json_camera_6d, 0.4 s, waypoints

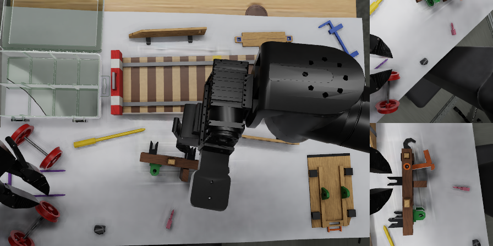R 19 44 610, -12 30 95, -98 -15 -8, 22. L -255 120 555, 32 53 79, -65 73 -22, 17. Camera 699, 9 -7 -99
{"right": {"position": [0.019, 0.044, 0.610], "rotation": [-0.122, 0.942, -0.313, -0.985, -0.154, -0.080], "gripper": 0.022}, "left": {"position": [-0.255, 0.120, 0.555], "rotation": [0.692, 0.440, -0.572, -0.648, 0.728, -0.223], "gripper": 0.017}}

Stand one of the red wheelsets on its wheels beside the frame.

{"right": {"position": [0.019, 0.043, 0.609], "rotation": [-0.122, 0.942, -0.312, -0.985, -0.154, -0.081], "gripper": 0.023}, "left": {"position": [-0.273, 0.141, 0.549], "rotation": [0.397, 0.766, -0.506, -0.901, 0.430, -0.055], "gripper": 0.017}}
